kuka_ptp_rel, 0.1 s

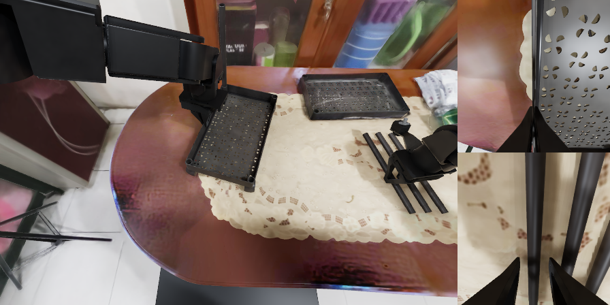R joints -16 65 41 -106 -66 -22 75, 419 -384 16, -1 1 -100, 16 -99 -1, 32. L joints 82 -19 -111 84 111 44 -64, 562 91 55, -15 5 -99, -30 -95 0, 2. Torso joints 120. Base. Camera 220 25 487, 50 1 -87, 1 -100 -1

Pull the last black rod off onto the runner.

R: PTP_REL {A1 -0.45, A2 0.61, A3 -0.02, A4 -0.99, A5 -0.90, A6 -0.44, A7 0.97}
R: GRIP(56.1)
L: GRIP(0.0)
